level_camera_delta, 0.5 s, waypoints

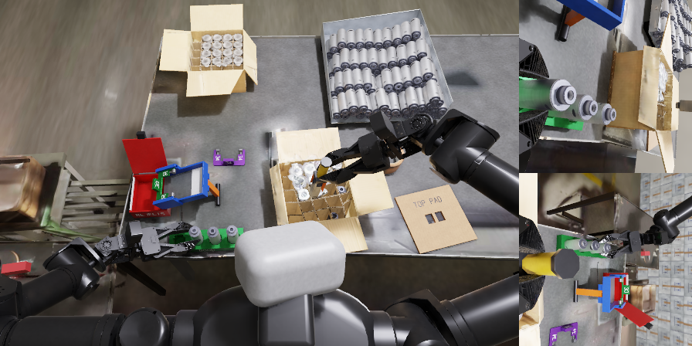R 149 856 441, -81 58 -8, -10 0 99, 22. L -206 1084 351, 86 39 31, 34 0 -94, 32. Camera 1153, -1 89 46, 100 1 0

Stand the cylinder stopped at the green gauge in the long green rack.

R389491519499521527478 L499504498499500500511
